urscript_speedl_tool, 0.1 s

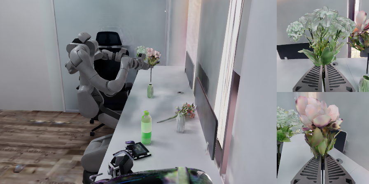R 119 528 2087, 58 30 76, 80 -2 -60, 6. L 16 520 2282, 98 21 7, 4 13 -99, 5. Camera 809, 0 34 94, 100 0 0

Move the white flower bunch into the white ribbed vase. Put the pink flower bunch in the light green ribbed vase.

speedl(in_tool([-0.076, 0.000, 0.031, 0.00, 0.00, 0.00]), a=5) # right
rq_move(255) # right
speedl(in_tool([0.000, 0.000, 0.000, 0.00, 0.00, 0.00]), a=5) # left
rq_move(255) # left
